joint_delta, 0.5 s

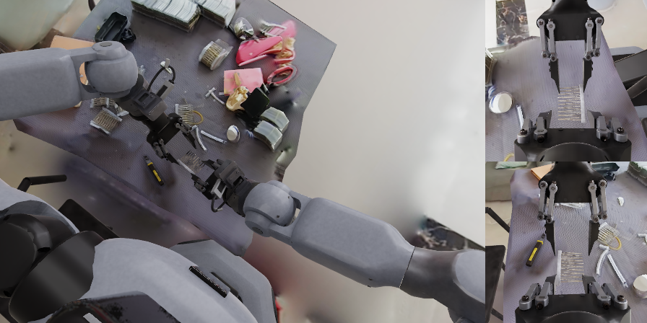R joints 20 69 -83 115 81 -24 11, 278 203 65, 5 71 -71, 100 -8 0, 40. L joints 144 -1 -92 -118 -23 11 59, 286 249 75, -4 -47 -88, -100 9 -1, 57. Camera 148 -28 970, 22 16 -96, 59 -80 0

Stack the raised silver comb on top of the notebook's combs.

R500500500500500500501488 L509512510498497504483471
